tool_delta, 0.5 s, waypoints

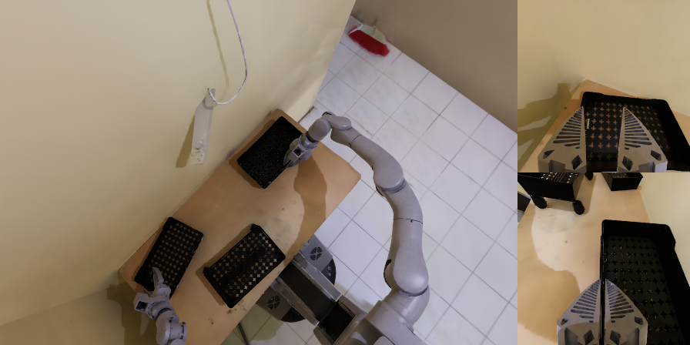R 130 1279 337, -37 89 -25, -71 -9 70, 7. L -478 1242 -188, -54 75 39, 42 -16 89, 84. Camera 1366, -1 97 23, 100 1 0

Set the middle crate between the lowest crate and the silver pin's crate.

R508499484501499500493 L501500499500499500501
